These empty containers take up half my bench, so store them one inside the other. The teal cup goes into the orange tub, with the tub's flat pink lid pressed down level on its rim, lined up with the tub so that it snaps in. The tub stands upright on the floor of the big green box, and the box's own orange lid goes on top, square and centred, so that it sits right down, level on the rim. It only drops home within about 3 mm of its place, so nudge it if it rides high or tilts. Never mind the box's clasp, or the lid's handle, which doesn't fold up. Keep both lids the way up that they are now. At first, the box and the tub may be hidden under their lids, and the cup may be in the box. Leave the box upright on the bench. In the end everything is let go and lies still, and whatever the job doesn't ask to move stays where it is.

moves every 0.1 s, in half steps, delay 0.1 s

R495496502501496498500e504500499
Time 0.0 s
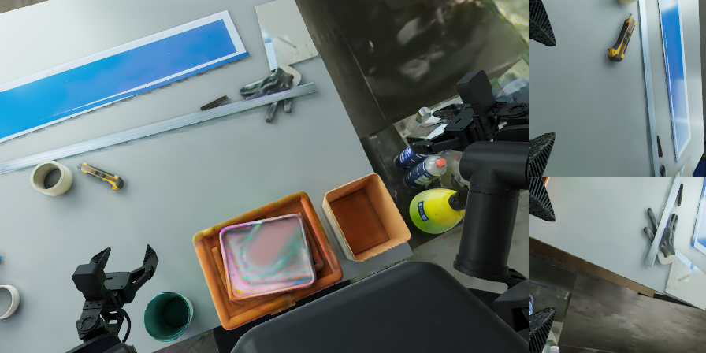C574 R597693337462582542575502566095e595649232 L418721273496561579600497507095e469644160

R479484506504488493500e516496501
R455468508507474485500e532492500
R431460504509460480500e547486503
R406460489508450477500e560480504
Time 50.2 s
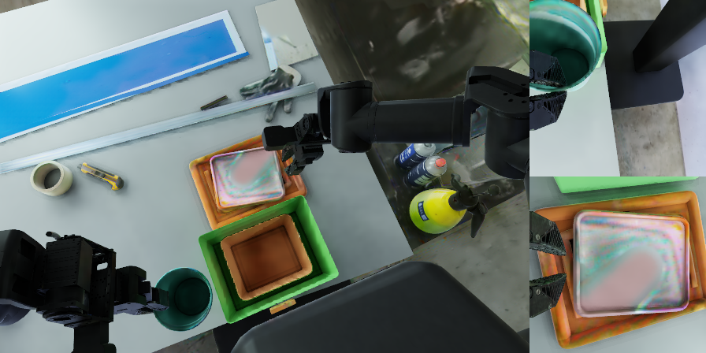C574 R520726323472596495482500598023e595609295 L458670237518596478403514478005e397587193

L565498533
L565498533
L565498533
L563510532
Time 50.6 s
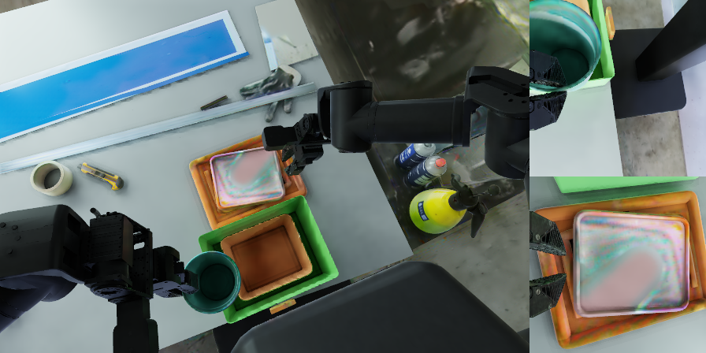C574 R520726323472596495482500598023e595609295 L471670244519596478403514479004e399591205

L561522531
L557528530
L550540526
L544554521
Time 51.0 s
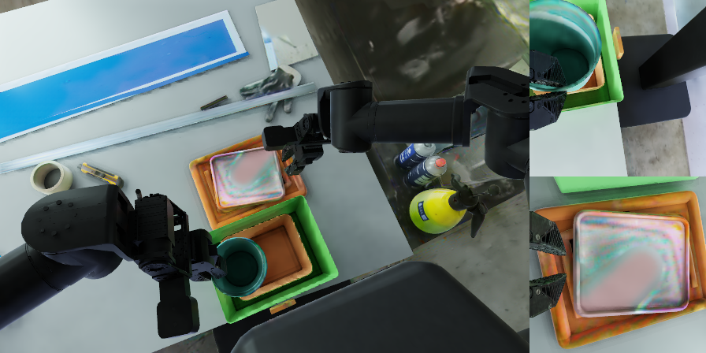C574 R520726323472596495482500598023e595609295 L482675251518596479403514480004e403597218

L539558515
L533562514
L528568512
L525570508
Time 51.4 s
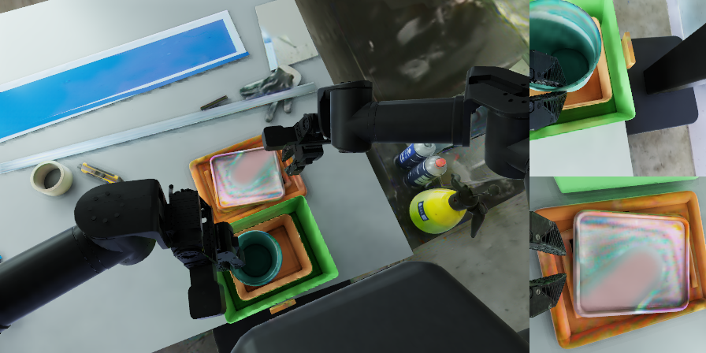C574 R520726323472596495482500598023e595609295 L489688255519596479403514480004e409604225

L523570506
L521570505
L520570505
L520570505
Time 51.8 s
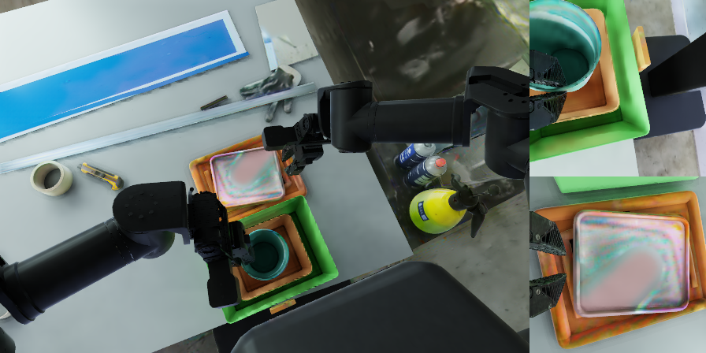C574 R520726323472596495482500598023e595609295 L493702257519596478403514479004e415610229

L520566505
L516556503
L512546502
L506526500
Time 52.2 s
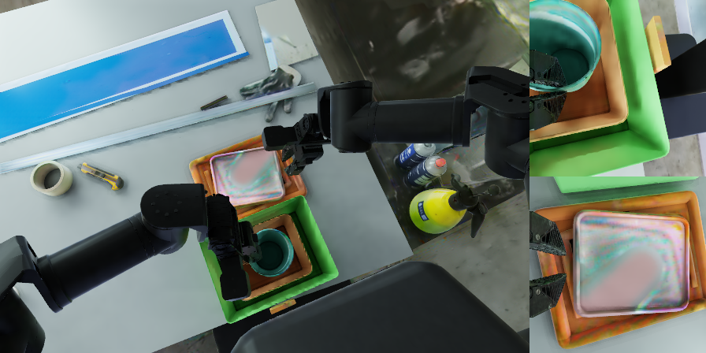C574 R520726323472596495482500598023e595609295 L496713259519596478403514479004e420615232

L504520499
L506524502
L505526498
L503520497
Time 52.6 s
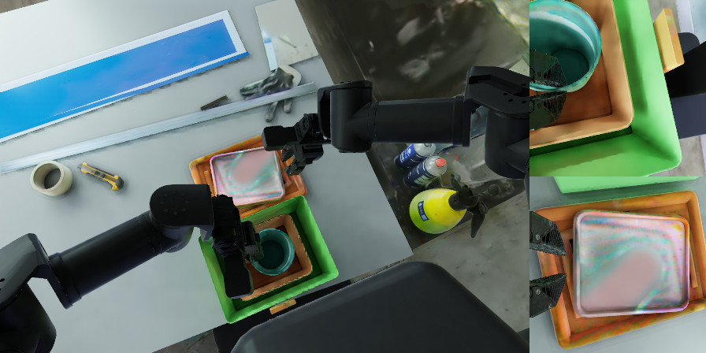C574 R520726323472596495482500598023e595609295 L497717259519596478403514479004e422617233

L503516499
L504514499
L503514497
L503516497
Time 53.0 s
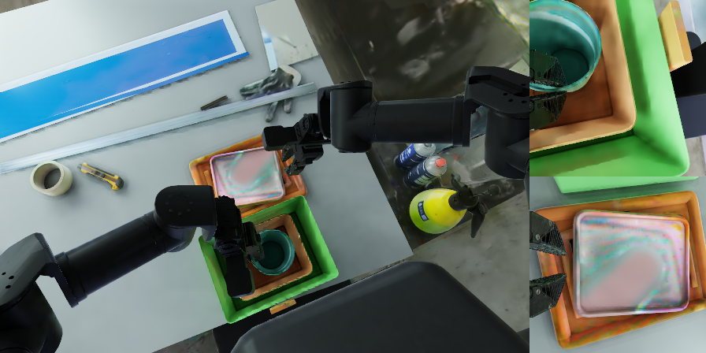C574 R520726323472596495482500598023e595609295 L498720259519596478403514479004e424618234

L501514498
L501508498500502500516
L501504498500502500516
L503502499500502500513
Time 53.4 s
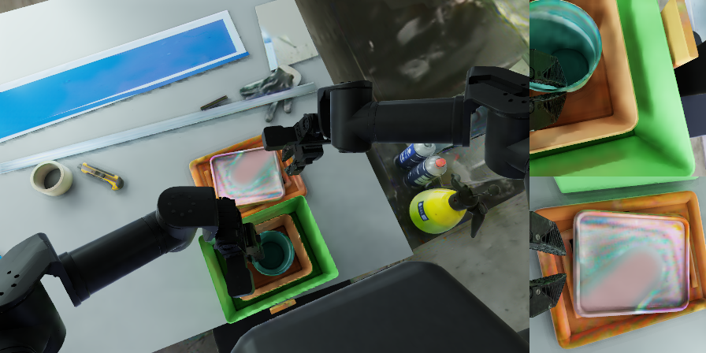C574 R520726323472596495482500598023e595609295 L497722259519596478403514480014e424619234

L503502499500500500506
hold
hold
hold
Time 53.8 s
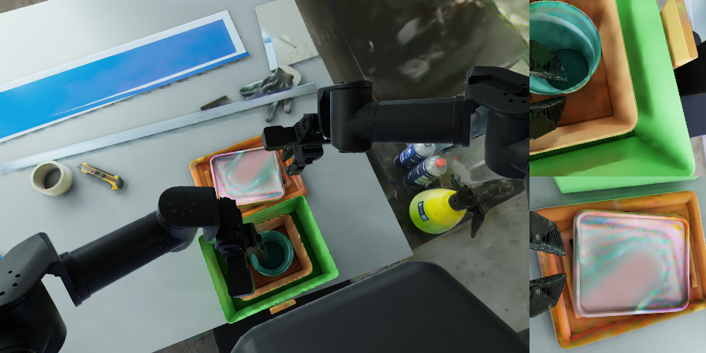C574 R520726323472596495482500598023e595609295 L498722259518596478403514480019e423618234

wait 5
L500452500
L500406500
L494386517503494499500
L489388526502488501500
L478416539501474503500
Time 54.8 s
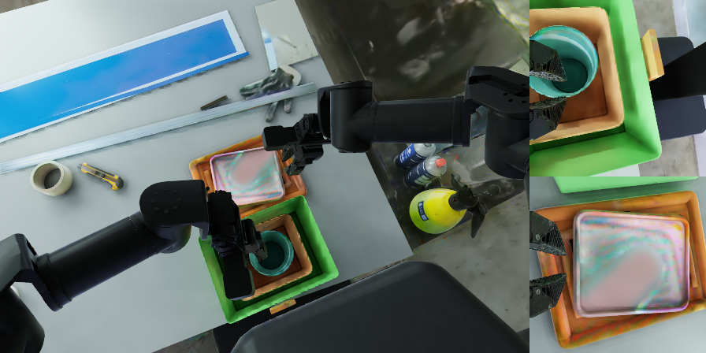C574 R520726323472596495482500598023e595609295 L497702259519596477404513475019e418613232

L474444550501466503500
L468466550499462504500
L470476551499462504500
L469484548498462506500
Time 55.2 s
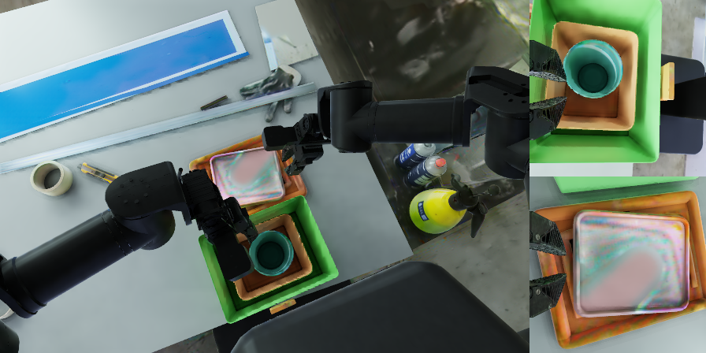C574 R520726323472596495482500598023e595609295 L491694269522596482414511450019e414608229

L469488548498462506500
L469492547499462504500
L467496546499462504500
L469498547499462504500
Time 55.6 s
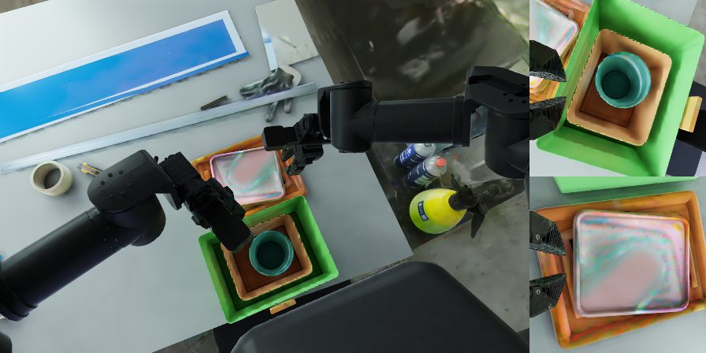C574 R520726323472596495482500598023e595609295 L485692279523597487431507428019e412608228

L471500549499462504500
L469504548499462504500
L471506547499462504500
L474510546499462504500
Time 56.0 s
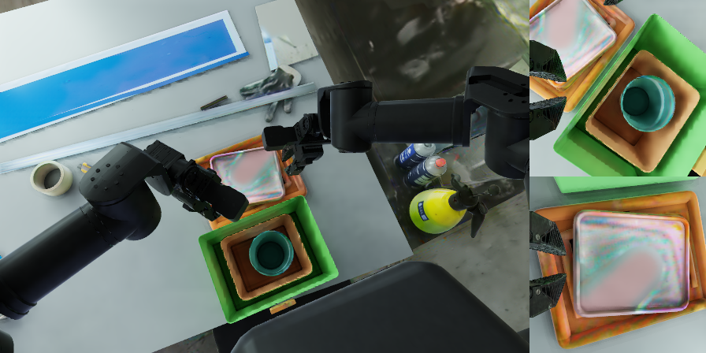C574 R520726323472596495482500598023e595609295 L479693289522597493454504411019e413609228

L474512546497462503500
L472520545497462503500
L471526549499462504500
L474540544499464504505
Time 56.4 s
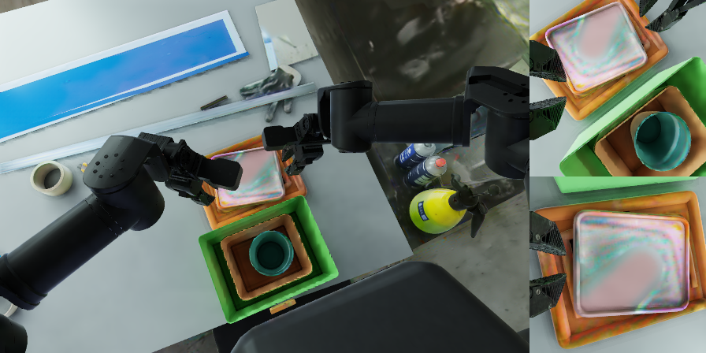C574 R520726323472596495482500598023e595609295 L473697299521598498480502402019e416611230

L475548542497466501505
L485534525497478501500
L487540521499482502500
L488556523499482502500
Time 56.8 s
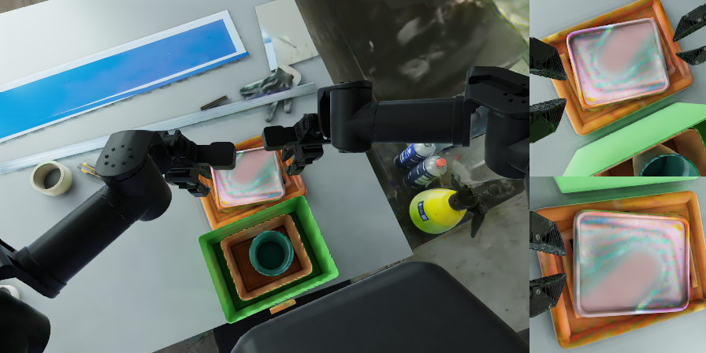C574 R520726323472596495482500598023e595609295 L469706307519598502498502400023e421615233

L483564519497480501500
L490542511498486499500
L493534508498490499500
L494534513497490501500
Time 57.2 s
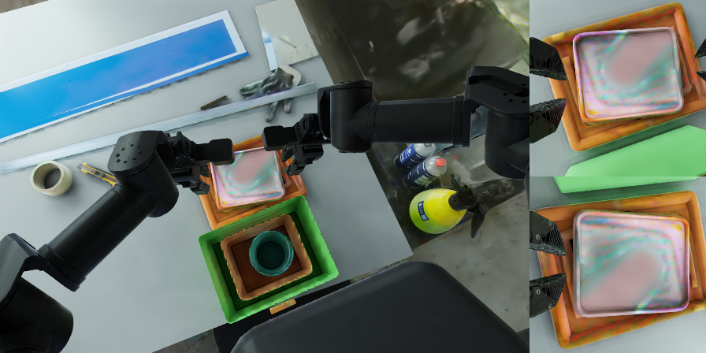C574 R520726323472596495482500598023e595609295 L466716310518598503509501400024e426619235

L495534509497492501500
L497526508500492500500
L496520505500494500500
L496516505500496500500
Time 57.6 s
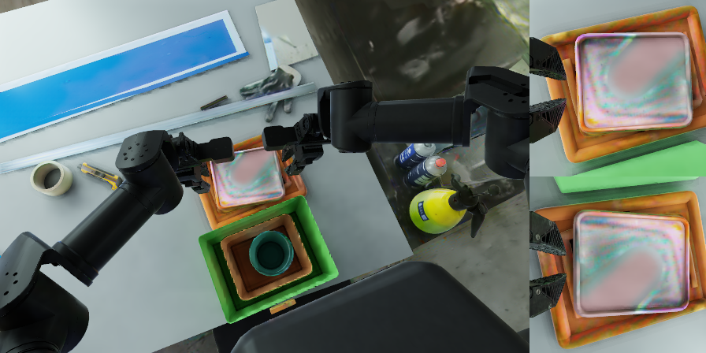C574 R520726323472596495482500598023e595609295 L465722311517599503514501401024e429622237

L498514506500496500500
L499514504498496499500
L499512504499496497500
L496512505500496500500
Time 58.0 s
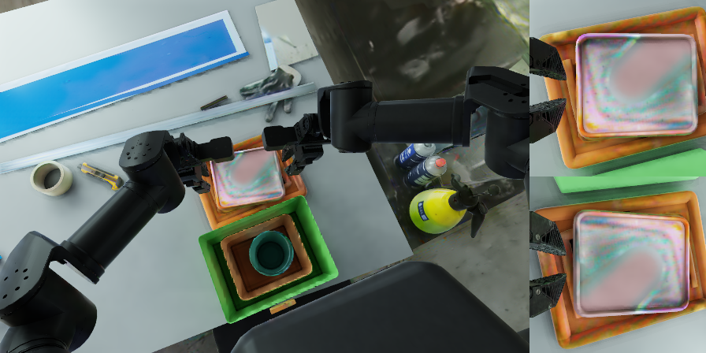C574 R520726323472596495482500598023e595609295 L465725312517598503517500401024e431623237

L499508504
hold
hold
hold
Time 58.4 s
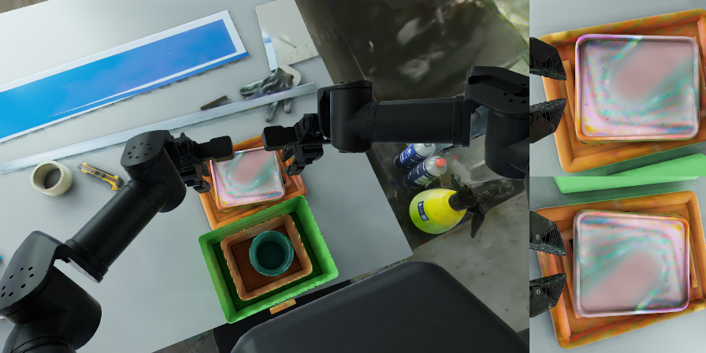C574 R520726323472596495482500598023e595610295 L465725313517599503518500402024e433623238

hold
R498512499500500500482 L500512500500498500482
R497522497500500500482 L502524501500500500482
R496530494500500500487 L506528500501500498487
R495532496 L504528501
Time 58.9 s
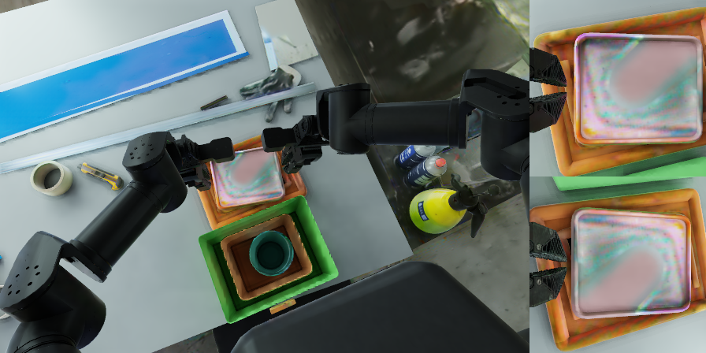C574 R519730323471596495482500598003e593611295 L465729313517598504518501402004e435624238

R497528497 L504526499
R499526497 L506524500
R499526497 L506526500
R499522497 L503520497
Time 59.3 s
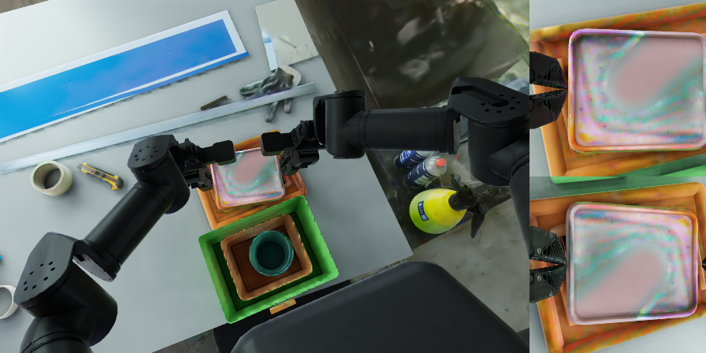C574 R518735323471596495482500598001e590614294 L466734314517598504518501402002e438626239

R495512496 L507510498
R491504497 L510502501
R489502496 L514500503
R487502495 L516500501
